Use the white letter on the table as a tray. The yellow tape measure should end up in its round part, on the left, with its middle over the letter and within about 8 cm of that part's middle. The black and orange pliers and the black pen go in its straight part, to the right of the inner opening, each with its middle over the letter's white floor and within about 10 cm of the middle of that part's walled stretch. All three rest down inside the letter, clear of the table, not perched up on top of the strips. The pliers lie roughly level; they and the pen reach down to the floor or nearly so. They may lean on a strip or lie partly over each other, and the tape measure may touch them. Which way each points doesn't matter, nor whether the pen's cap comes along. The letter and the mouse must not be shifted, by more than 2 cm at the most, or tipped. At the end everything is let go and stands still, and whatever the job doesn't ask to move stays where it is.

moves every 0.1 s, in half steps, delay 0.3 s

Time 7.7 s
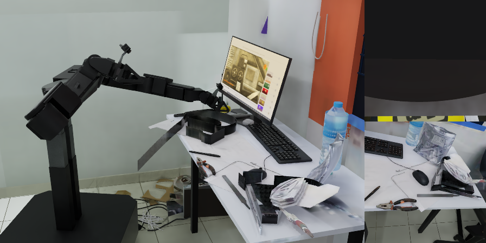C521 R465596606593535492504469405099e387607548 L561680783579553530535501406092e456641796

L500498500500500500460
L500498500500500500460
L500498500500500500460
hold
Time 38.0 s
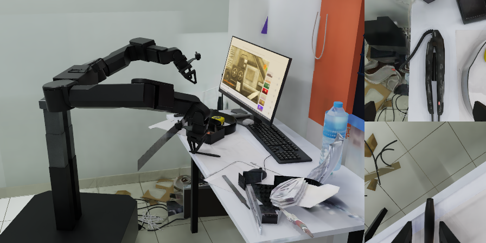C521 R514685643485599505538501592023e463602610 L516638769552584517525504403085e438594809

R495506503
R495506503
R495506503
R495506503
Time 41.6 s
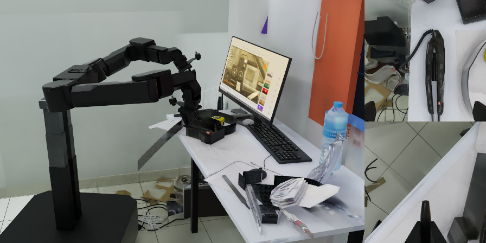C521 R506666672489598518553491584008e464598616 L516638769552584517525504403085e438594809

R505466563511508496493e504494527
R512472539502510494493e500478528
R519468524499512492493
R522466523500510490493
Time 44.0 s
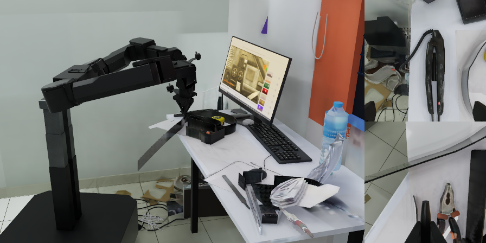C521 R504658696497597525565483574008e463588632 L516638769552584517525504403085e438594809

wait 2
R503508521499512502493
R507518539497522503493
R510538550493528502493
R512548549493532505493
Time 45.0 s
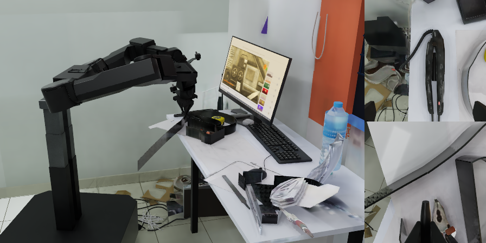C521 R505664706500597523579486560008e463588645 L516638769552584517525504403085e438594809

R486568507505504509493
R493548502503502505493
R497534497
R493536499
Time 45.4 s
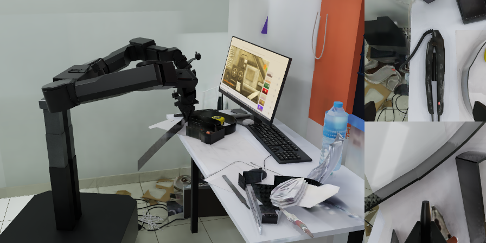C521 R507673707502598520580486558008e465594647 L516638769552584517525504403085e438594809

R493538499503502505493
R493534499e510538485
R494530498e510538485
R493530499505504507493
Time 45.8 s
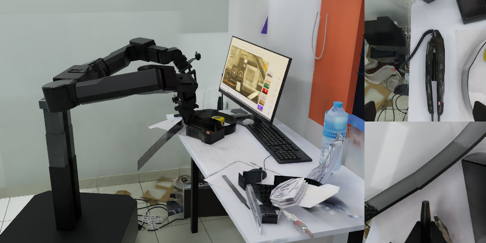C521 R507677707502598520580486558008e466598647 L516638769552584517525504403085e438594809

R495530493
R495524493
R494520495
R494518495
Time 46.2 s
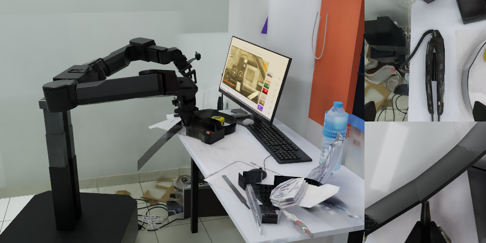C521 R507680708502598521580486558008e467601646 L516638769552584517525504403085e438594809

R494518495
R494518495
R494518495
R495512496
R498504499
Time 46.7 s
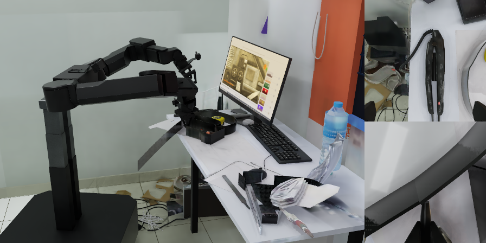C521 R507681708502598521581486557008e467602645 L516638769552584517525504403085e438594809

hold
hold
hold
R498502499500500500514
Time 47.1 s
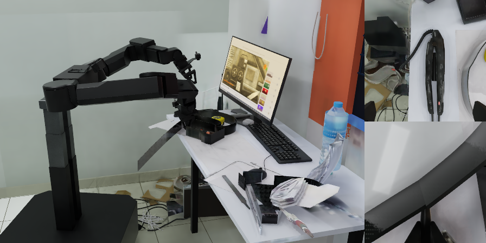C521 R506683707501598522581487557008e468603645 L516638769552584517525504403085e438594809

R500502500500500500507
R500502500499498502505
hold
R500500503
R498500506
R496482505
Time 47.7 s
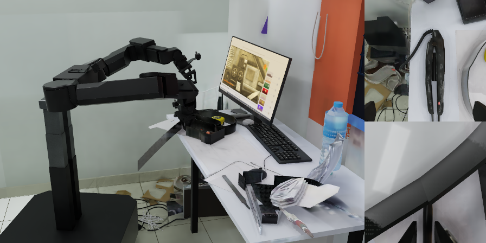C521 R507683706500598521581487557015e468603644 L516638769552584517525504403085e438594809

R496464502
R501422496
R506384489
R516360484499500492500
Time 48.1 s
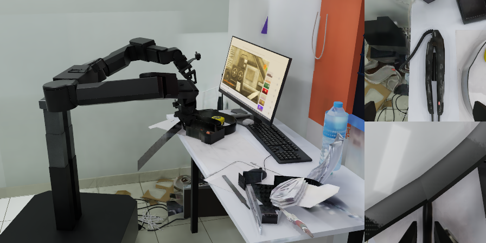C521 R506683706499598521582488557014e467602645 L516638769552584517525504403085e438594809

R515366479499502492500
R512378476498502493500e474428491
R514378473497502495500e470430499
R517418483501504496500
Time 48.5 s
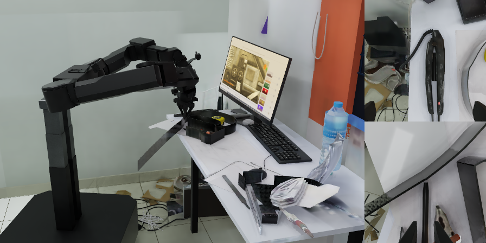C521 R505664707497597522581489558014e465592644 L516638769552584517525504403085e438594809

R519456490501504493500
R509490492
R505492494
R506494492
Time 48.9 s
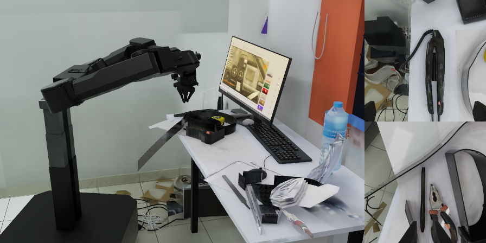C521 R505647704499598522581488558014e461582644 L516638769552584517525504403085e438594809

R505494494
R504494495
R504496495
R503498497
hold
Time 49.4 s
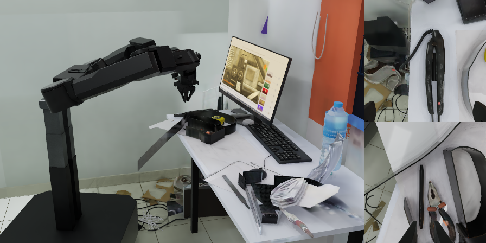C521 R506646704500598522581488557014e460581644 L516638769552584517525504403085e438594809

hold
hold
hold
hold
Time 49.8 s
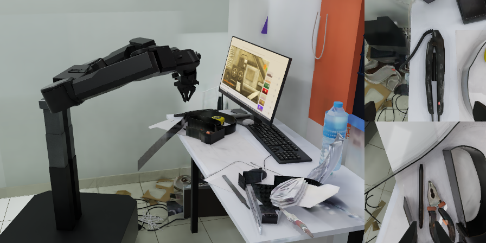C521 R506646704500598522581488557014e460581644 L516638769552584517525504403085e438594809

hold
hold
hold
hold
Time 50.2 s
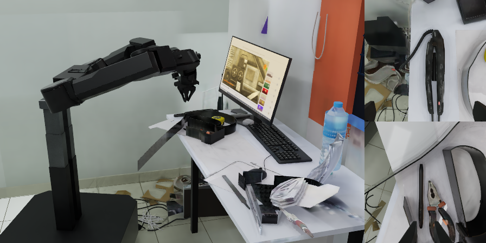C521 R506646704500598522581488557014e460581644 L516638769552584517525504403085e438594809

hold
hold
hold
hold
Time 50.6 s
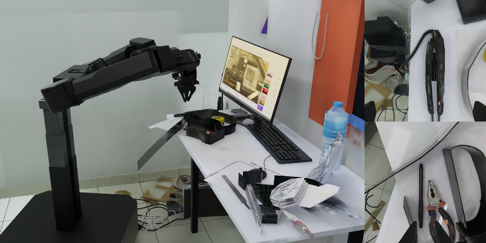C521 R506646703500598522581488557014e460581644 L516638769552584517525504403085e438594809

done
